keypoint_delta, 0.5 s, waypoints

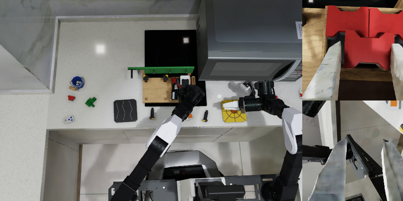R 334 1212 330, -93 36 2, 36 93 0, 35. L 147 1289 453, -1 65 76, 100 0 1, 43. Camera 1336, 0 96 28, 100 0 0

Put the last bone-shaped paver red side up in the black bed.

R500500500498496500502505500 L501505499458499499545500500
